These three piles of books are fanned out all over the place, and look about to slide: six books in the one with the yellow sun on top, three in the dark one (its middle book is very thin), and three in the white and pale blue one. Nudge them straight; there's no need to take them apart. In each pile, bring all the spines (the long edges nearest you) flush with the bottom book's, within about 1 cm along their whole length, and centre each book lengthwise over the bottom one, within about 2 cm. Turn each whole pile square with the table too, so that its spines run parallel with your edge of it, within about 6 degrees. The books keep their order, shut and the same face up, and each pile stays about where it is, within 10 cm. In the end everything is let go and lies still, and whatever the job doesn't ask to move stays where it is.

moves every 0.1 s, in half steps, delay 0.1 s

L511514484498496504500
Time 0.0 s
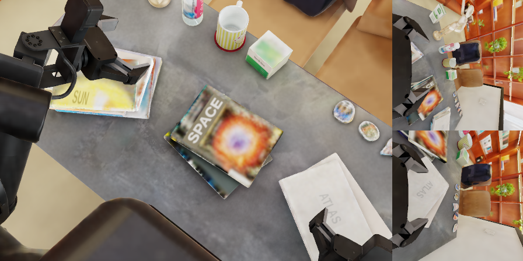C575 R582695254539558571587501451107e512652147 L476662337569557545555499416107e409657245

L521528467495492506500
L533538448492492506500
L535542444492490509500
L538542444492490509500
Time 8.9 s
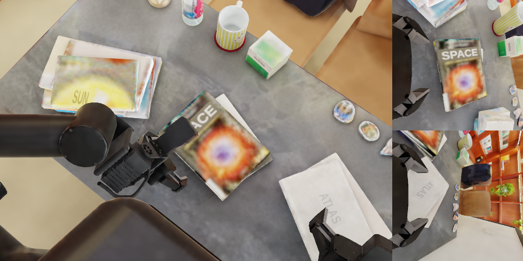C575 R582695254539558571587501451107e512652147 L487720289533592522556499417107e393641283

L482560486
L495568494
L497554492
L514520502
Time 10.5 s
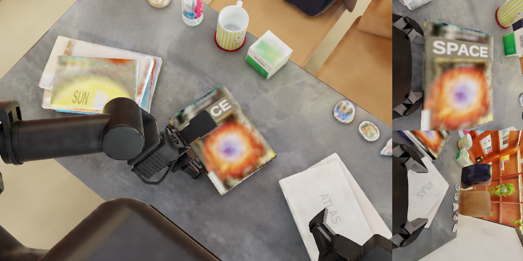C575 R582695254539558571587501451107e512652147 L499732297531592523558501419107e407651281

L523502440497490500500e518528447
L531504437498486501500e527532433
L540502450496484498500
L537500483496482498500
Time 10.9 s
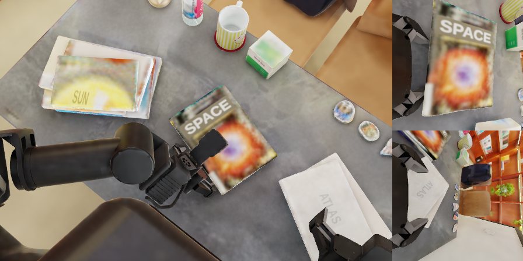C575 R582695254539558571587501451107e512652147 L505732286529592525564501423107e412656271

L542498509499478498500
L554498515499476498500
L557496520500478497500
L556494521500482497500
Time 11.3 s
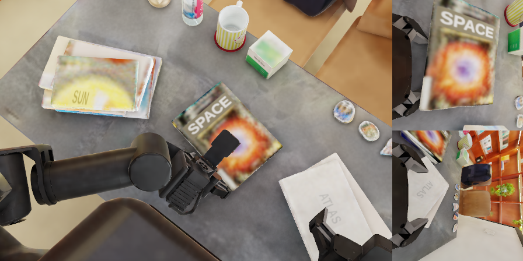C575 R582695254539558571587501451107e512652147 L512733286525593527574500433107e420659266

L554494522500486497500
L557494523500486497500
L516494525502492499500
L479494526e475492526
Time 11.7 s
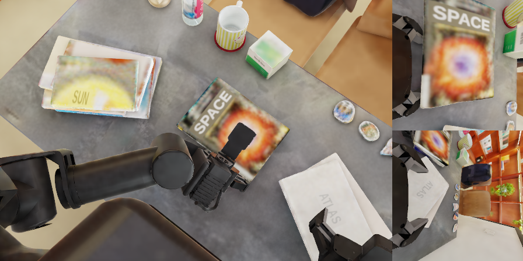C575 R582695254539558571587501451107e512652147 L521732289523593529580499440107e429661264

L459500525502502499500e457490532
L473502517
L483500510
L486500511
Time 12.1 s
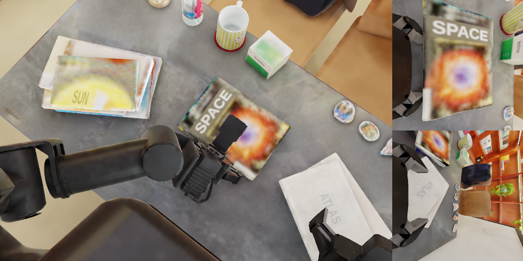C575 R582695254539558571587501451107e512652147 L516732293524592530580499440107e424660268

L483500518
L486500515
L491500512500502500500
L499500508
